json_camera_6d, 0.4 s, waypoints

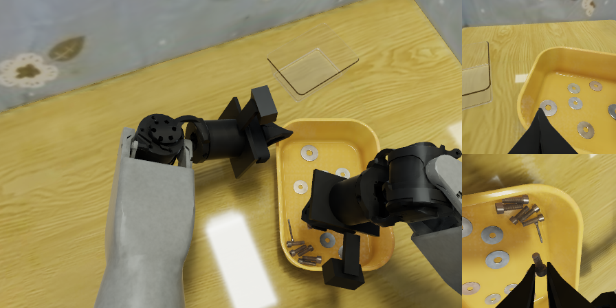R 118 88 612, -36 29 89, -92 -27 -28, 12. L 84 -30 653, 88 -8 47, 28 89 -37, 0. Camera 662, 0 -40 -92
{"right": {"position": [0.118, 0.088, 0.612], "rotation": [-0.159, 0.918, -0.365, -0.921, -0.271, -0.280], "gripper": 0.012}, "left": {"position": [0.084, -0.030, 0.653], "rotation": [0.387, -0.457, -0.801, 0.279, 0.886, -0.371], "gripper": 0.000}}

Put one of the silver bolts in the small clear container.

{"right": {"position": [0.121, 0.071, 0.585], "rotation": [-0.195, 0.902, -0.384, -0.865, -0.343, -0.367], "gripper": 0.005}, "left": {"position": [0.084, -0.022, 0.661], "rotation": [0.402, -0.478, -0.781, 0.285, 0.876, -0.389], "gripper": 0.000}}
